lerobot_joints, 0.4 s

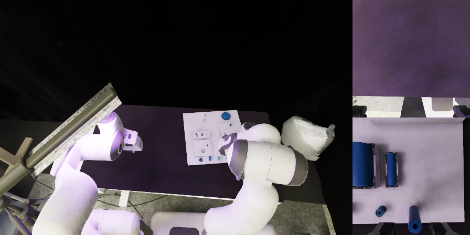R joints -12 12 -2 -149 1 161 26, 423 -364 82, 0 0 -100, 6 -100 0, 33. L joints -1 -39 0 -159 1 120 46, 328 243 305, 0 1 -100, -5 -100 -1, 78. Camera -102 -42 1215, 56 3 -83, 2 -100 -3
{"right_j1.pos": -12.3, "right_j2.pos": 11.7, "right_j3.pos": -2.4, "right_j4.pos": -148.9, "right_j5.pos": 0.8, "right_j6.pos": 160.8, "right_j7.pos": 25.9, "right_grip.pos": 42, "left_j1.pos": -0.9, "left_j2.pos": -38.9, "left_j3.pos": -0.4, "left_j4.pos": -158.6, "left_j5.pos": 0.7, "left_j6.pos": 119.6, "left_j7.pos": 45.9, "left_grip.pos": 100}

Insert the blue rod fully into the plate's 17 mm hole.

{"right_j1.pos": -13.0, "right_j2.pos": 11.1, "right_j3.pos": -2.3, "right_j4.pos": -150.1, "right_j5.pos": 1.2, "right_j6.pos": 161.6, "right_j7.pos": 23.8, "right_grip.pos": 43, "left_j1.pos": -0.9, "left_j2.pos": -38.9, "left_j3.pos": -0.4, "left_j4.pos": -158.6, "left_j5.pos": 0.7, "left_j6.pos": 119.6, "left_j7.pos": 45.9, "left_grip.pos": 100}
